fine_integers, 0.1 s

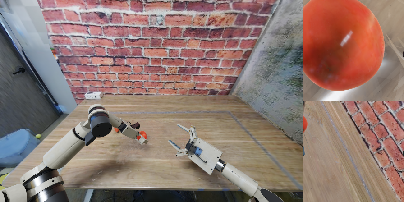R 555 -102 156, 76 65 -9, 48 -46 74, 75. L 622 47 27, 24 -49 -84, -78 -61 14, 74. Base. Camera 254 -1 538, 82 0 -57, -1 -100 0
55490,-10220,15632,16089,15752,20551,7510,62229,4743,2677,24570,-11381,6184,7417,0,0,0

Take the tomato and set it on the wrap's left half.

55490,-10220,15632,16115,15741,20565,7560,62187,4755,2957,24566,-11399,6164,7532,-1,-5,-7
